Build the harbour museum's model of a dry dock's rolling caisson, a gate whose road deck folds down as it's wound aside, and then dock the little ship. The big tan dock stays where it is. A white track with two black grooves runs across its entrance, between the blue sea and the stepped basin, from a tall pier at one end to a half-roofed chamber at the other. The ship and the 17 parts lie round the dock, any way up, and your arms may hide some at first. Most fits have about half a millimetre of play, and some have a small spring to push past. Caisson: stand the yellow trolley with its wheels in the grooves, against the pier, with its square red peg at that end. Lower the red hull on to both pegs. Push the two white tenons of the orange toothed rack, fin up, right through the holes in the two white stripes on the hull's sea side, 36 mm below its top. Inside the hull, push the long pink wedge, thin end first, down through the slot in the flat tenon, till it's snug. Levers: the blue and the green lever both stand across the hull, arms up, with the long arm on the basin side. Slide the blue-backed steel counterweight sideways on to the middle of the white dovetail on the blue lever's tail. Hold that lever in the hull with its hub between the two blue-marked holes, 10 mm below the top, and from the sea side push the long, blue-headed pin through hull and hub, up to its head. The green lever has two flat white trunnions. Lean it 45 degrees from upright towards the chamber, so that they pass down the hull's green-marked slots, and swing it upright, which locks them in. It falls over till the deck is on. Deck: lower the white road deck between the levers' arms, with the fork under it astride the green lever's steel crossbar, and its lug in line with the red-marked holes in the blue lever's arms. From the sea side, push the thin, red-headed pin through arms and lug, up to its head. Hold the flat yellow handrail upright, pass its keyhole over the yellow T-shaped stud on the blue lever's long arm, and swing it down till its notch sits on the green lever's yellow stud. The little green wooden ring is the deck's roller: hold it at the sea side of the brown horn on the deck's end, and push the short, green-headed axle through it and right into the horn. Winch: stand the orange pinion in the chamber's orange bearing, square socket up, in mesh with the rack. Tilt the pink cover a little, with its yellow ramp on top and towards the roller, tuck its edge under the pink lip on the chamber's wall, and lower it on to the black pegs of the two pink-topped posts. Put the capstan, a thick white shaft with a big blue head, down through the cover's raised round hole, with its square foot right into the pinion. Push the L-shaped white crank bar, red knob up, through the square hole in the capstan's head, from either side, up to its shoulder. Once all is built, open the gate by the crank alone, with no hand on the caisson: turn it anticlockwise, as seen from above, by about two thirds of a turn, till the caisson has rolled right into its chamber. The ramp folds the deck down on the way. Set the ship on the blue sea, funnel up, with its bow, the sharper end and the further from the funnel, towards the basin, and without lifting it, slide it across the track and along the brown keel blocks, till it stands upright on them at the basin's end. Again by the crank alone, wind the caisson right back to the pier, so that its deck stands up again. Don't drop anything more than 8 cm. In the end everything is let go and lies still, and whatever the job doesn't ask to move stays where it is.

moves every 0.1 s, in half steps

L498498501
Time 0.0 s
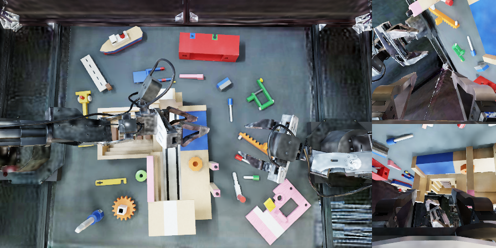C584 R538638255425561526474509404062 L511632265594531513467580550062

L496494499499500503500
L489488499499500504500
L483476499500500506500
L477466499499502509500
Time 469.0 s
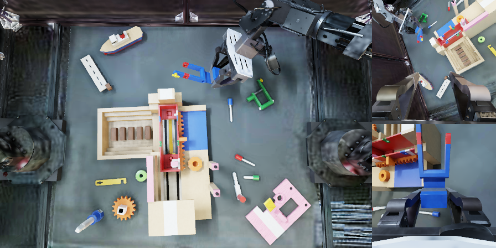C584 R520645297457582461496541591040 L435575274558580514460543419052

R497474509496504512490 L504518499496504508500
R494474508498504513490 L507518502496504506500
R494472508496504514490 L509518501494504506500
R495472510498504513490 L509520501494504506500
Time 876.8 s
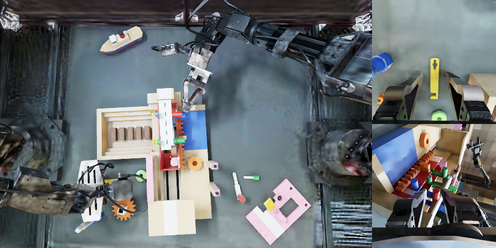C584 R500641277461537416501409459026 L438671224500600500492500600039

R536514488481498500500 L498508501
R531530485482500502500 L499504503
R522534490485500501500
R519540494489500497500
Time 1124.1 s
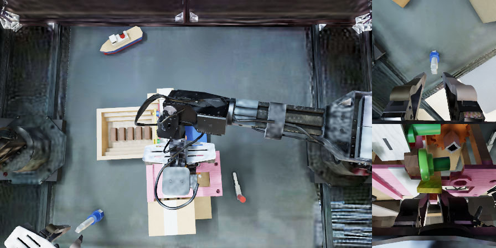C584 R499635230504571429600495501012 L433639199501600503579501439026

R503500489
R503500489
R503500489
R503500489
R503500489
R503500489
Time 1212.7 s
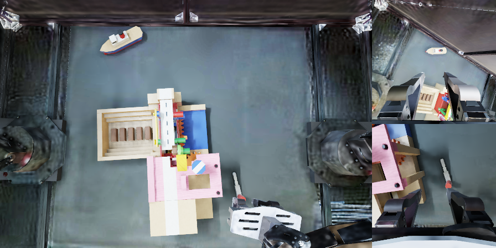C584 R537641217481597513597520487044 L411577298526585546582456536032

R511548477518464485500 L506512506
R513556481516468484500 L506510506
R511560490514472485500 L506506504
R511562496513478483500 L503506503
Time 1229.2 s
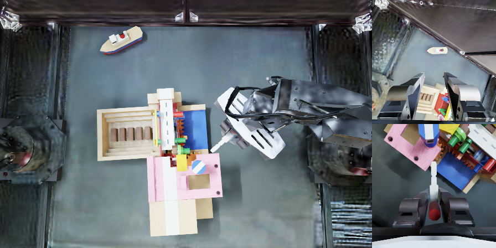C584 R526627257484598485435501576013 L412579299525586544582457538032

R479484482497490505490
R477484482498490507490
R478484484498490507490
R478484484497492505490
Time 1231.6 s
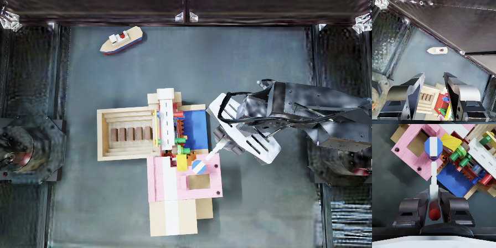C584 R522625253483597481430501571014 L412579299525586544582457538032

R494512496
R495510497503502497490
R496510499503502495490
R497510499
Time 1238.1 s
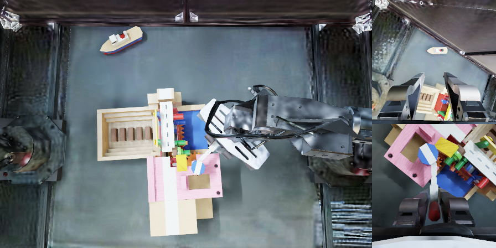C584 R518628252483597485431499573013 L412579299525586544582457538032

R512502492498498494490
R513502489498498494490
R515502487498498494490
R513502489500498494490
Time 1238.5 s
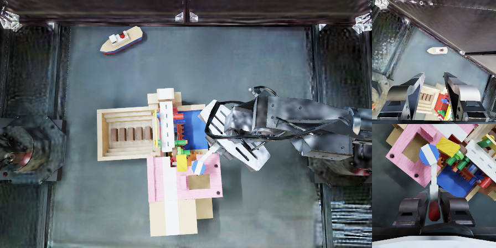C584 R518628251485598485432501573014 L412579299525586544582457538032

R515502489500498494490
R513502489500496494490
R511502490499496496490
R508502493
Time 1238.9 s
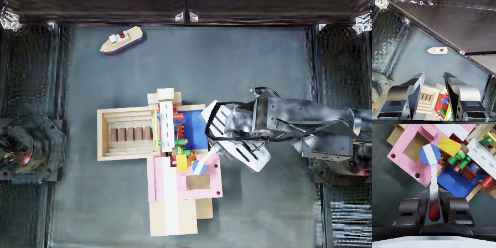C584 R519627251486598484432502574014 L412579299525586544582457538032

R507504496
R504504499500496500490
R501504502
R503504503
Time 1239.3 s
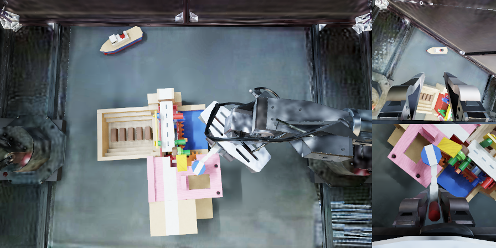C584 R519627251485598484432501573014 L412579299525586544582457538032

R505504503
R504504501
R504504501
R505504503
R505504503
R504504501
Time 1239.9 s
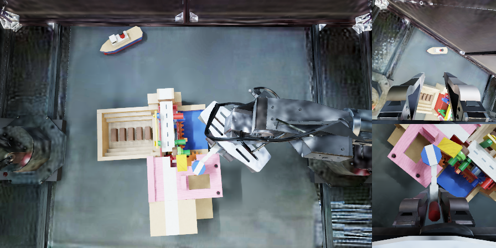C584 R519628251485598484431501572014 L412579299525586544582457538032

R504504501
R503502501
R503502501
R503502501
R503502501
R503502501
R502502499
R499500498
R497500497
R496500495
R496500493
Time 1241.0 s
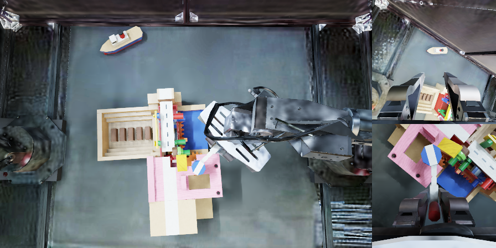C584 R519628251486598484431501572014 L412579299525586544582457538032

R493500492
R493498492
R495500491
R495498491
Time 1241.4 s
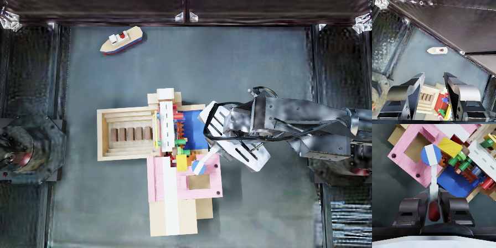C584 R519628251486598484431502572014 L412579299525586544582457538032

R495498491
R495498491
R495498491
R495498491
R496500493
R496500493
R496500493
R496500493
R496500493
R496500493
R496498493
R496498493
R495500491
R492500488
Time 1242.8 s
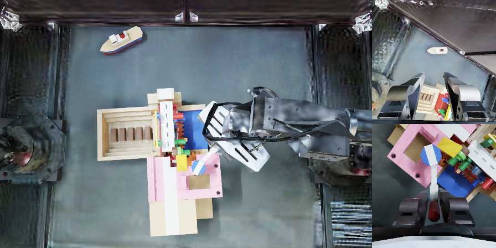C584 R518628251486598484431502572014 L412579299525586544582457538032

R492500490
R492498490
R493496492501498504490
R493494492
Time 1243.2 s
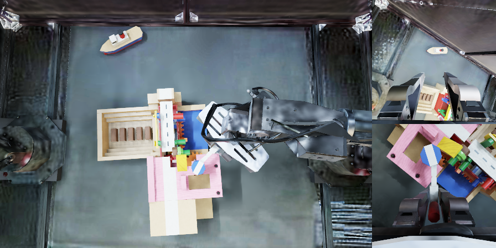C584 R518628251487598485431502572013 L412579299525586544582457538032

R493494492
R494494489
R494492489
R496492489
R496494489
R496494489499500503490
R496496489
R496496489
R494498489
R494498489
R492498490
R493498492
R492494490
R494494489
R494494489
R494496489
R494494489
R494494489
R494494489
R494494489
R494494489
R494494489
R494494489
R494494489
R493496492
R495494491
R495494491
R493496492
R493496492
R492494490
R492496490
R492496490
R492496490
R490496491
R490494491499498504490
R490494491
R492492490
R494492487
R494490487
R496492487
R495494485499498503490
R493494485
R496496487
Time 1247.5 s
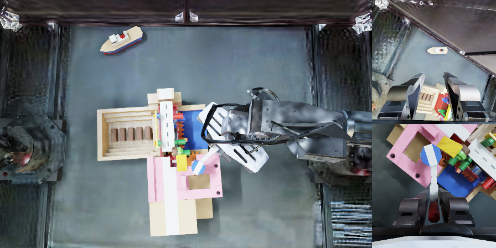C584 R518628251488598485431502573014 L412579299525586544582457538032

R494498489
R492498488
R492498490
R490498491499498504490
R490496491
R492494488
R494494487
R494494487
R492494488
R492494490
R492494490
R492494490
R492494488
R492494488
R492494490
R492494490
R492494490
R492494490
R492494490
R492494490
R494494487
R492494490
R492494490
R492496488
R492496488
R490496489
R490496489
R490496491
R489494491497498505490
R490492491
R490490489
R492490488
R493490485
R495492485499498503490
R495494485
R495496485
R493498485
R492498488
R492500488
R490498491
R489496491497498505490
R490496489497498505490
R492492488
R492492488
R492492488
R492492488
R492492488
R492494488
R492492488
R492492488
R492492488
R492492488
R492492488
R492494488
R492494488
R492492488
R492492488
R492492488
R492494488
R492494488
R492494488
R490494489
R490492491498498507490
R489492491498498507490
R490490491497498505490
R490488489
R492488488
R495488485
R495488485499498503490
R496492482
R495492485
R493494485
R494498487
R490498491
R489496491498498507490
R489496491498498507490
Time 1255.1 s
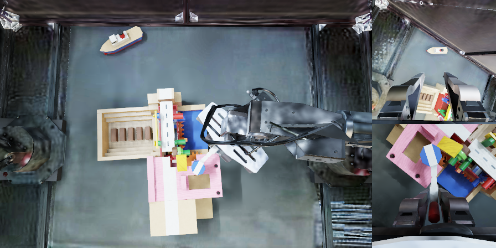C584 R518629250488598486432502573013 L412579299525586544582457538032

R490494491497498505490
R492492488
R492492488
R492492488
R492492488
R492492488
R492492488
R492492488
R492492488
R492492488
R492492488
R492492488
R492492488
R492492488
R492492488
R492492488
R492492488
R498496494499500503490
R503500501500500500490
R506498506
R509498508
R513496513
R516494516
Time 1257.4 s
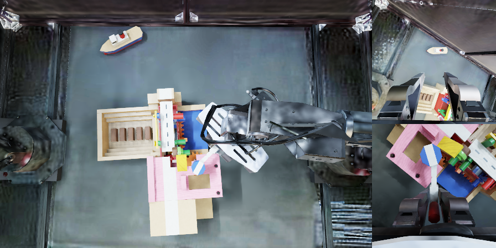C584 R518629250488598485431502572014 L412579299525586544582457538032

R516494516
R517490520
R518488523
R518486523
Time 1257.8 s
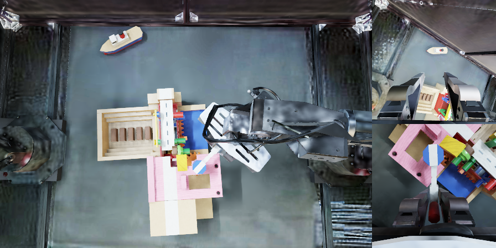C584 R520628250488598485430503571014 L412579299525586544582457538032

R517484526
R515486525
R513490521
R511492520
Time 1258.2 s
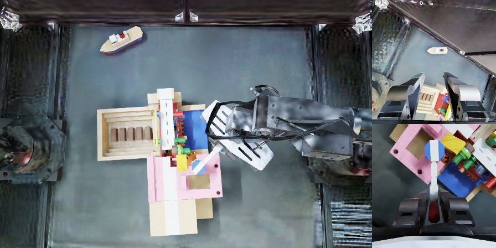C584 R520628251488598484430503571014 L412579299525586544582457538032

R511492520
R511494520
R511494520
R509494520
R509494520
R509494520
R509494520
R509494520
R509494520
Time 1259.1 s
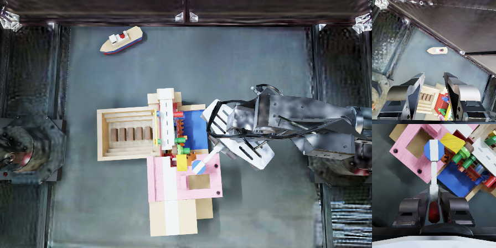C584 R521627252488598484430503572014 L412579299525586544582457538032

R508494516
R508496512
R508496510
R508496512
R506496513
R506496513
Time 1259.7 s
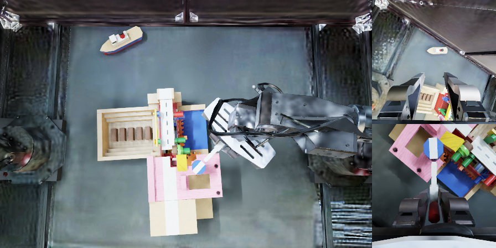C584 R521627252487598485431502572014 L412579299525586544582457538032

R505498509
R504498507
R504498507
R503498508
R503498508
R503498508
R503498508
R503498508
R503498508
R503498503
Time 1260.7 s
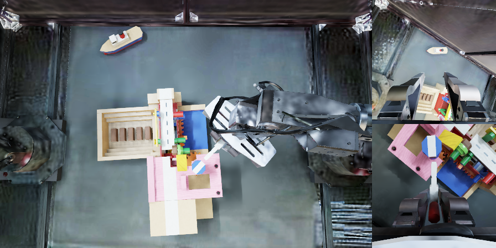C584 R521627253487598485431502572014 L412579299525586544582457538032

hold
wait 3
R500492500503498497490
R497484499506498494490
R492476496508496493490
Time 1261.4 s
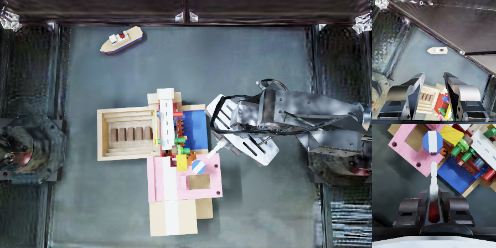C584 R523626254490599487431502572014 L412579299525586544582457538032

R487474492510496492490
R484480491510496492490
R484480489508496493490
R475486481505498496490
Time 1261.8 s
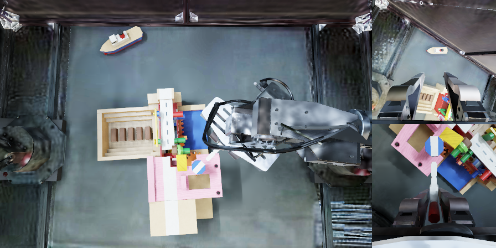C584 R521622253495600492429502570014 L412579299525586544582457538032

R468494475
R465498470
R462498468
R464498468
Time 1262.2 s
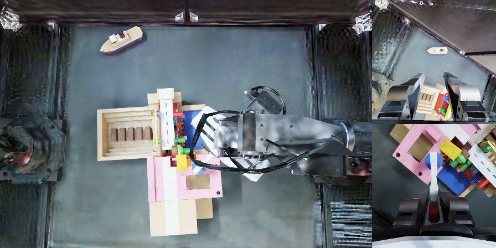C584 R517621249496600493429502570014 L412579299525586544582457538032

R463498466
R464498468
R466500469
R473498475
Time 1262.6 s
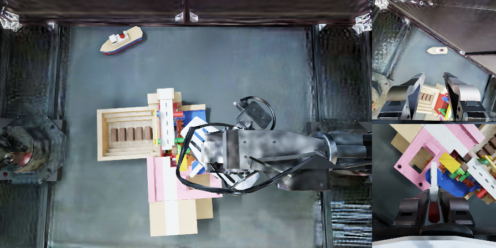C584 R512621244496600493429502570014 L412579299525586544582457538032

R477496480
R479498482
R479498482
R480498484
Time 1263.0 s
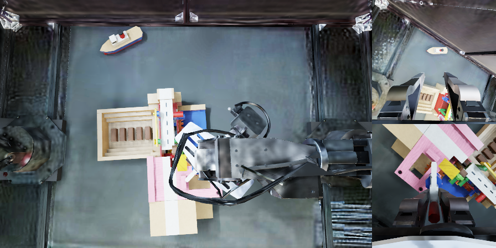C584 R510621242496600493429502570014 L412579299525586544582457538032

R482498485
R485500486
R487502487
R489504491
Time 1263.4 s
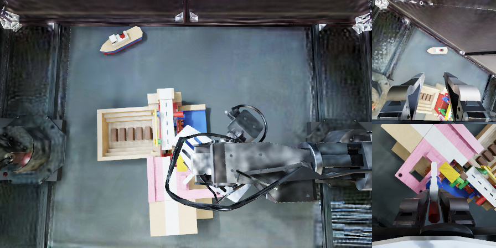C584 R509622241496600493429502570014 L412579299525586544582457538032

R489502493
R491500492
R492500494
R492500494
R492500494
R492500494
R494500494
R494500494
R494500494
R494500494
R494500494
R494500494
R494500494
R494500494
R494500494
R494500494
R494500496
R494498496
R494498496
R494498496
R494498496
R494498496
R494498496
R494498496
R494498496
R494498496
R494498496
R495498497
R495500497
R497498497
R495500497
R497498497
R497498497
R497498497
R497498497
R497498497
R495498497
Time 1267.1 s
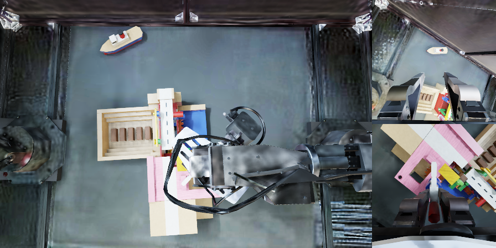C584 R508622240496600493429502570014 L412579299525586544582457538032

R497500499
R498500501
R498500501
R500502500
hold
R500504500
R500506500
R500508500
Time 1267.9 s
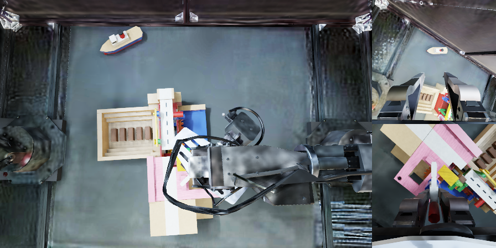C584 R508622240495600493429501570014 L412579299525586544582457538032

R502510499
R504510499
R504512499
R504512501
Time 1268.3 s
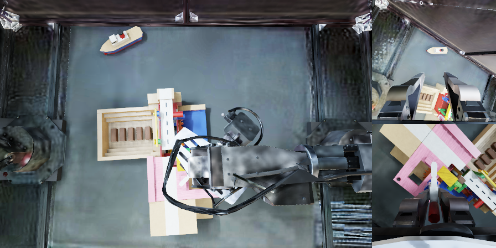C584 R507622240494600493429500570014 L412579299525586544582457538032

R506512500
R506512500
R506512500
R507512502
R506512500
R506510500
R507510502
R506510500
R506510500
R507510502
R507510502
R507510502
R506510500
R507510502
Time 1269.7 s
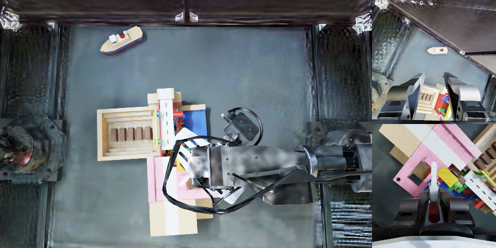C584 R507623240494600493429500570014 L412579299525586544582457538032

R506508500
R504508501
R504506501
R504506501
R504506501
R504506501
R504506501
R504506501
R504506501
R504506501
R504506499
R502504499
R503504501
R504504499
R504504499
R504504499
R502504499
R502504499
R503504501
R502504499
R502506499
R502508499
R502508499
R502508499
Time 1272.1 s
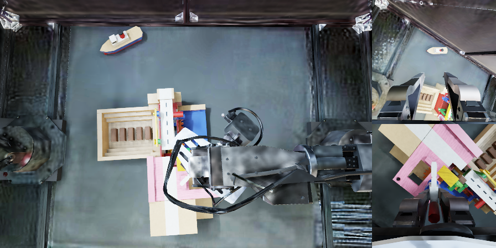C584 R507623240494600493429501570014 L412579299525586544582457538032

R502508499
R502506499
R502508499
R502508499
R502508499
R503508501
R502508499
R502508499
R502508499
R502508499
R502508499
R502508499
R502508499
R502508499
R502508499
R502508499
R501498497503498497490
R501490497506498494490
R508490504506498494490
R511490513
R515490520
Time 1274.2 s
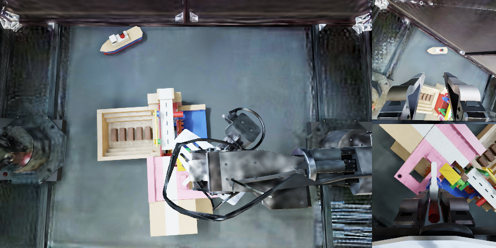C584 R509623240498600496428501569013 L412579299525586544582457538032

R521490525
R525492530
R523492532
R523492532
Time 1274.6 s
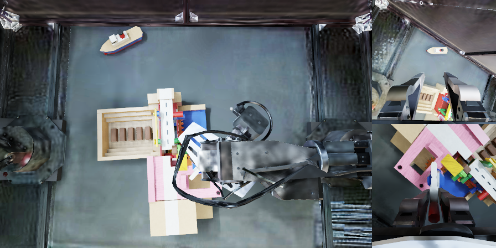C584 R513623243498600496428501569014 L412579299525586544582457538032

R523492532
R523492532
R524494534
R526494533
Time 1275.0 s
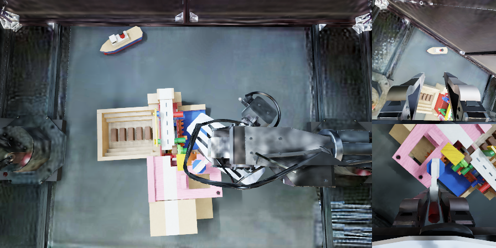C584 R517623248498600496428501569014 L412579299525586544582457538032

R525494532
R522502528
R516508522
R510510518
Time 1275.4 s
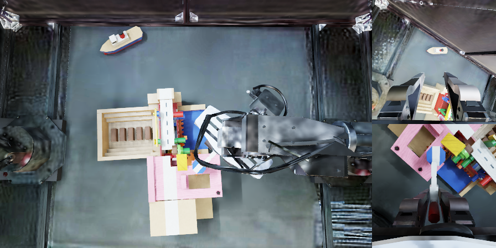C584 R520623251496600496427500569014 L412579299525586544582457538032

R508514516
R507518515
R506522513
R504520513
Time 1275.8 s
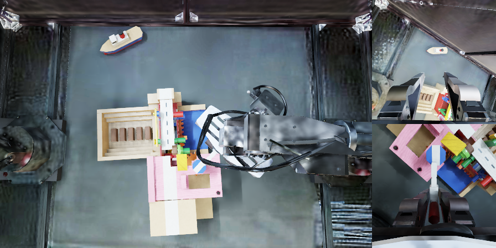C584 R520625251495600496427500569014 L412579299525586544582457538032

R503518514
R502516512
R501516508
R501514508
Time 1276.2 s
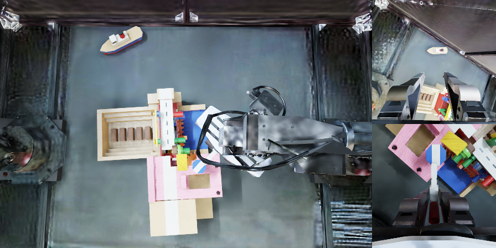C584 R520626251495600496428500569014 L412579299525586544582457538032

R501514510
R501512510
R503512508
R503512508
R503512509
R501510510
R503510508
R503510508
R501510510
R501510510
R503510508
R503510508
R501510510
R501510510
R503510508
R501510510
R502514512
R503516514501502496490
R502516512501502496490
R502514512
R503512514
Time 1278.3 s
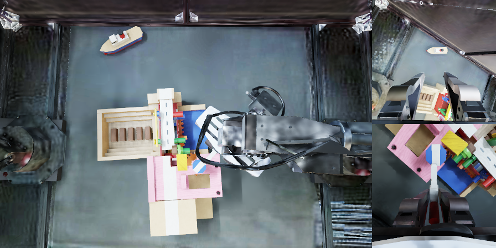C584 R520627251496600495428500569014 L412579299525586544582457538032

R503512514
R502512512
R502512512
R502512512
R503508509
hold
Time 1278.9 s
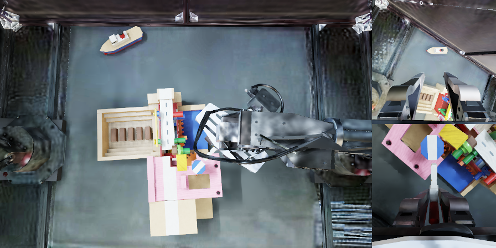C584 R520629253498600496429501570014 L412579299525586544582457538032

R497496499
R497494499
R497494499
R497494497
R499494496
R497494499
R497494499
R499494496
R497494499
R497492497
R497494499
R499492498
R497494499
R497492499
R497488497
R498486494
R498488494
R496488495
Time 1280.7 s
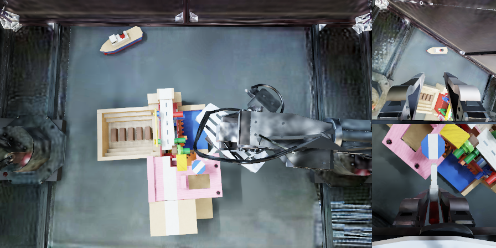C584 R521629253499600496428502570014 L412579299525586544582457538032

R494488496
R494488494
R496488493
R495488497
R495488497
R495488497
R495488497
R494488496
R495488497
R497490497
R497492497
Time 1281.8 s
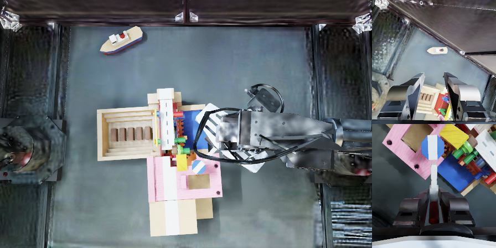C584 R520629253499600496428502570014 L412579299525586544582457538032

R497494497
R499494498
R499496498
R499496498
R500496500
R499496498
R500496500
R500496500
R500496500
R500496500
R500496500
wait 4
R503498503
R506496506
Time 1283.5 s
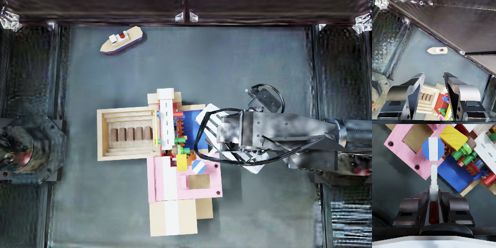C584 R520628252498600496428501570014 L412579299525586544582457538032

R506498506501500497490
R506500504504500494490
R504500507506500494490
R501502504506500494490
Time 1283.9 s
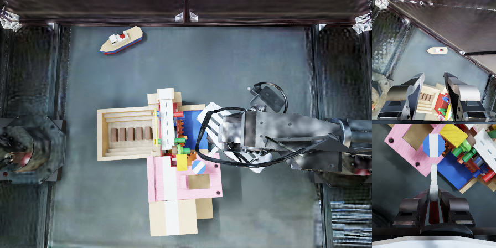C584 R521626253499600498428500569014 L412579299525586544582457538032

R501506502504502494490
R500506500504502492490
R501508502506500492490
R501510502506500492490
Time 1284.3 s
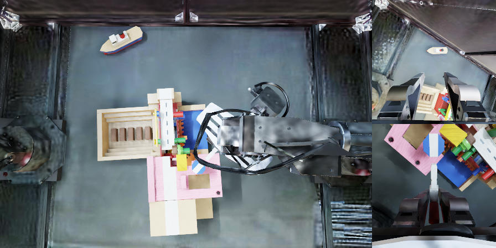C584 R521625253501600501428500570014 L412579299525586544582457538032

R500510500506500492490
R501510502506502492490
R501510502506502492490
R501510502506500492490
